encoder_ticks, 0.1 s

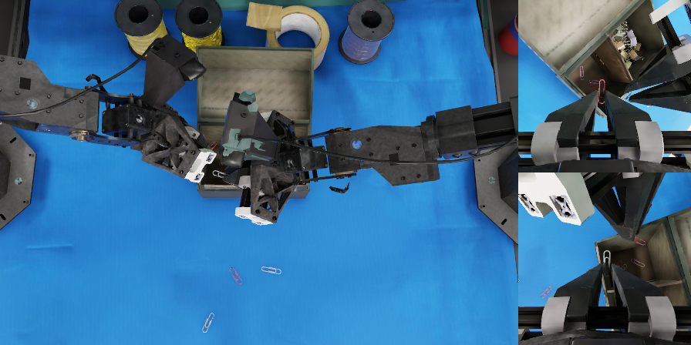R joints 3 12 20 -12 16 26, -9 40 116, 4 67 -74, 98 -18 -12, 7. L joints 4 -7 39 3 23 -51, 28 80 128, 6 -56 -82, -63 -66 41, 6. Camera -159 11 781, 23 -2 -97, 1 -100 2
2081,2189,2277,1912,2234,2343,7,2089,1967,2495,2082,2314,1472,6

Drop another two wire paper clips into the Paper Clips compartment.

2073,2195,2284,1907,2196,2352,0,2114,1972,2507,1995,2264,1591,0
